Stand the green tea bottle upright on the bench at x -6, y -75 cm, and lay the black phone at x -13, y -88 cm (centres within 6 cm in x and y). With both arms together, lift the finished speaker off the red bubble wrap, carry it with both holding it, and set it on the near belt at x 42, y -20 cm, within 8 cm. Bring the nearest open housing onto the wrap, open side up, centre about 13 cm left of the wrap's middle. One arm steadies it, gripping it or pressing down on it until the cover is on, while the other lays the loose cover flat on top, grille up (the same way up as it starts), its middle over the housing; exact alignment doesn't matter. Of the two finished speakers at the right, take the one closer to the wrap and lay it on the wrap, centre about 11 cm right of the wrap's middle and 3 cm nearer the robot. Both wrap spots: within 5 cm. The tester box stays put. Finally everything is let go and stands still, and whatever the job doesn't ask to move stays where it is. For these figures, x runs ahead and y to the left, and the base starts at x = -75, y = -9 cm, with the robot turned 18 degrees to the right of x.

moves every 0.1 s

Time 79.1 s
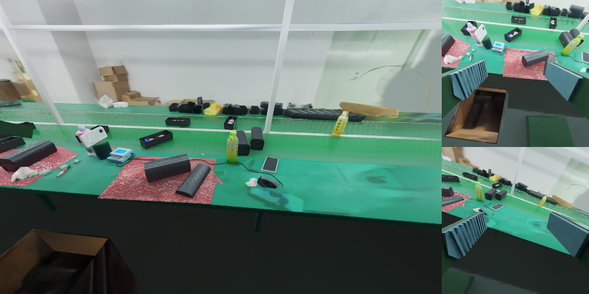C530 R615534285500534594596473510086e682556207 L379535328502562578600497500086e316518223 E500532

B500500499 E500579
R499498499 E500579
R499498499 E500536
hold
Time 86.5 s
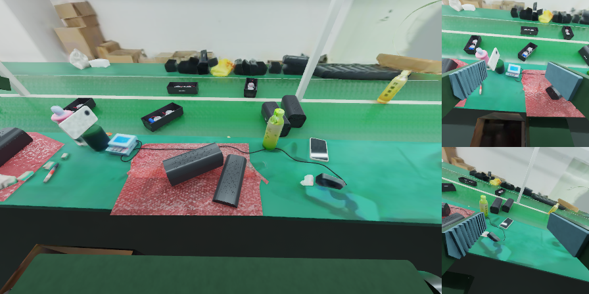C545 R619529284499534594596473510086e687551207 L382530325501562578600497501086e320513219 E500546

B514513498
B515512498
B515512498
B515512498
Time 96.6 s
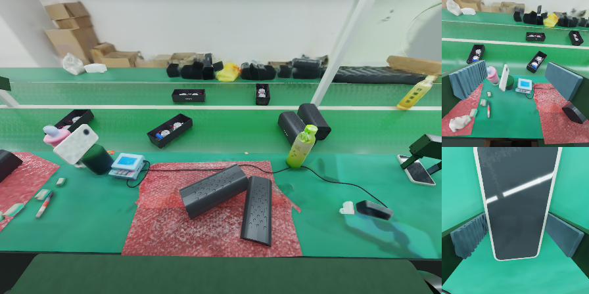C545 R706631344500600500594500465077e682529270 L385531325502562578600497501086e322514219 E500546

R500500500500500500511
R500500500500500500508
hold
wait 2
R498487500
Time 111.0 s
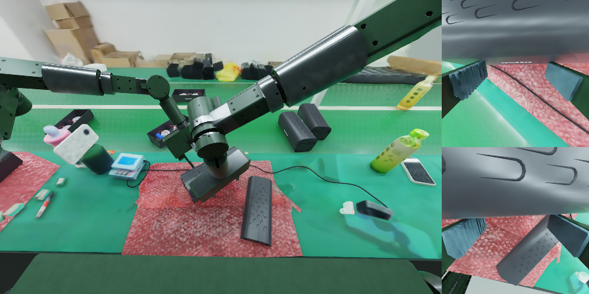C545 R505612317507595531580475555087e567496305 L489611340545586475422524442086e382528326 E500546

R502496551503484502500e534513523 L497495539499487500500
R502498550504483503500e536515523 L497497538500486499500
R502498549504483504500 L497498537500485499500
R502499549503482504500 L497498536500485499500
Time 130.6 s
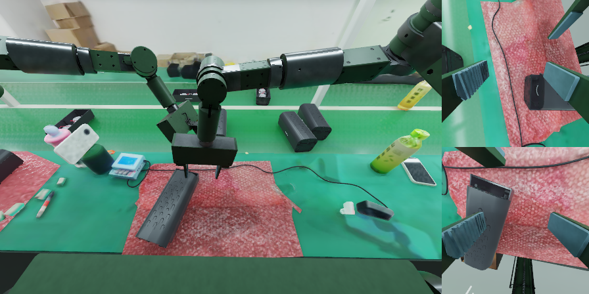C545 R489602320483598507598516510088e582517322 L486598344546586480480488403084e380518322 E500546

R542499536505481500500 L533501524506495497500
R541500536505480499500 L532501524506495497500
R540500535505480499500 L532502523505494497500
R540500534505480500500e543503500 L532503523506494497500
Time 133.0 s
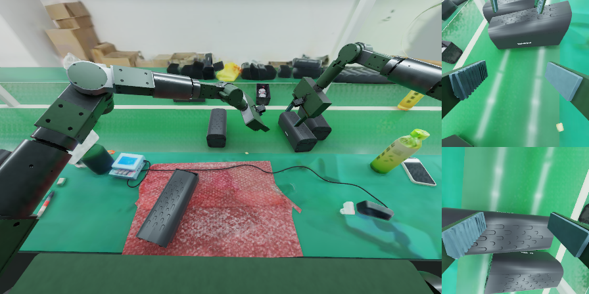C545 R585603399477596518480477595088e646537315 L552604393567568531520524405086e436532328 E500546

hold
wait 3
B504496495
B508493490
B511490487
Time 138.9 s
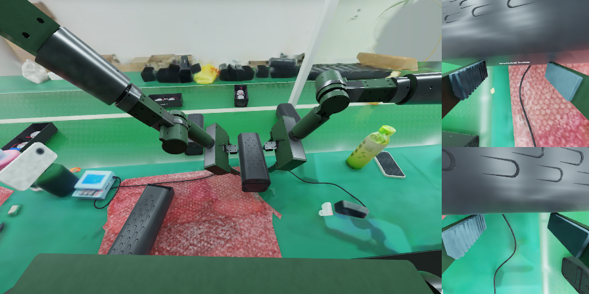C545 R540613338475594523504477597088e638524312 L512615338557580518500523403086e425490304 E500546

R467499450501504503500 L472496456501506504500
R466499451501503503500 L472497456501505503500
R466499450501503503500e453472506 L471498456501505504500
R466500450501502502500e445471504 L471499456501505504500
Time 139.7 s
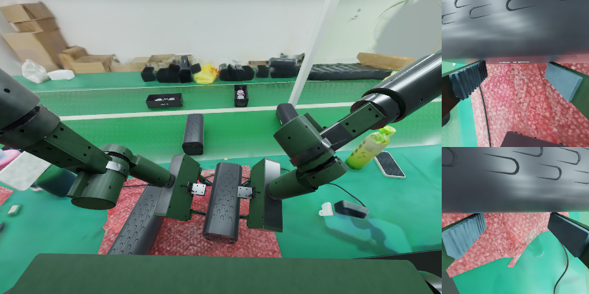C545 R515616300472592528517476596088e600510317 L488617303550586514487523404086e434475278 E500546

R488514486 L494513488
R494517496 L499517496
R497514499 L502514499e513511512
R497511500e492503502 L503511500e504509514
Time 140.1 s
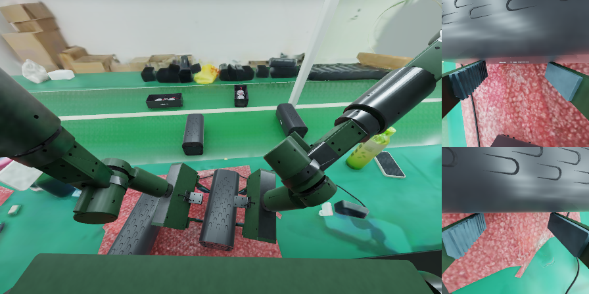C545 R514622298472592528517476595088e592512319 L486623301549586514487524404086e442478278 E500546

R497506500 L503505500
R497501500 L502500500
R498499500 L503499500
R498499500 L503499500
R497499500 L502499500
R497499500 L503498500
R497499500 L503498500
R497499500 L503499500
R507496499 L494496502
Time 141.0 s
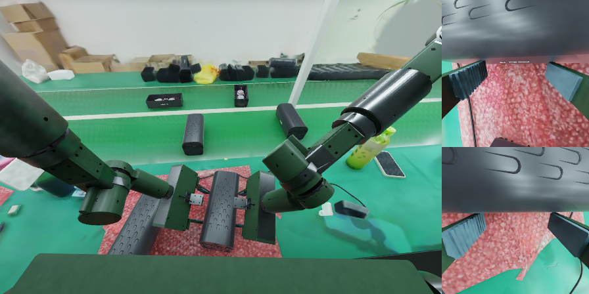C545 R514622298472592528517476596088e592511318 L486624301549586514486523404086e440478280 E500546

R516492498 L484492504
R512475499 L489475503
R505460500 L496461501e435476486
R506445501 L496445503e408477482
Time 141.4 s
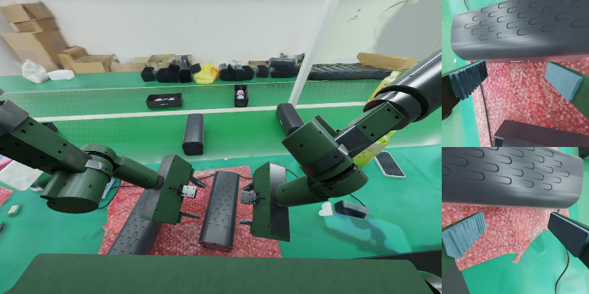C545 R517610297470591528515476596088e602504313 L483612302550585513485523404086e420473279 E500546

R510437500 L492436503500499499500
R510447501e536473471 L492445504
R509460501e528481476 L493458503
R505479500 L496479501
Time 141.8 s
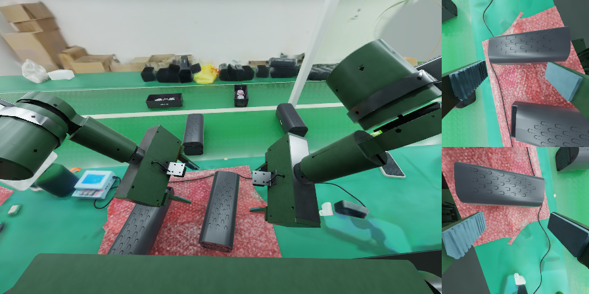C545 R521590297470591528516475596088e615495303 L480591303551585514486525404086e385472276 E500546

R501494500 L499494501e494500497
Le504498497
hold
hold
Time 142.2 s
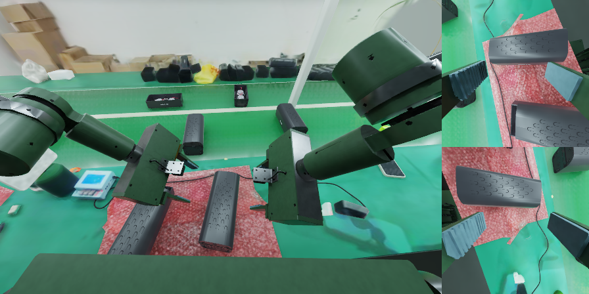C545 R521589297470591529516475596088e616494302 L479591303551585514486524404086e384472276 E500546

hold
hold
hold
hold
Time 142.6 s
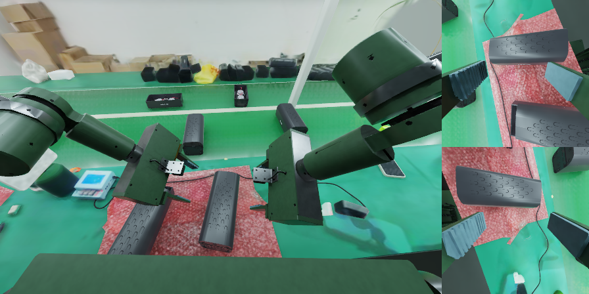C545 R521589297470591529516475596088e616494302 L479591303551585514486524404086e384472276 E500546

hold
hold
hold
hold
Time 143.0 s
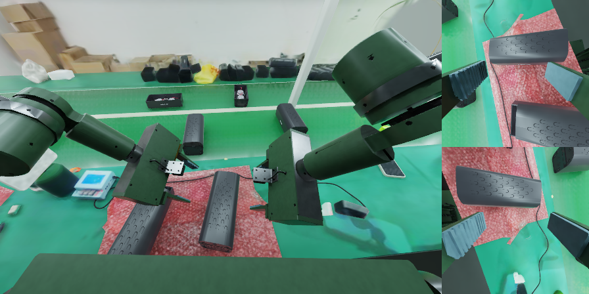C545 R521589297470591529516475596088e616494302 L479591303551585514486524404086e384472276 E500546

hold
hold
hold
hold
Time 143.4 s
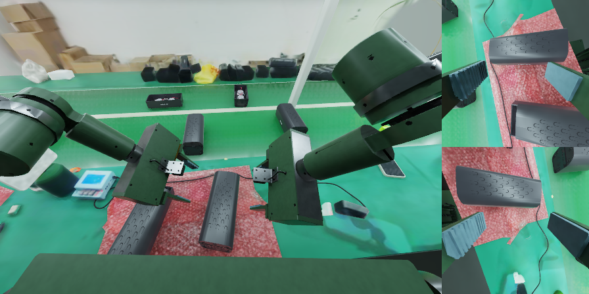C545 R521589297470591529516475596088e616494302 L479591303551585514486524404086e384472276 E500546

done
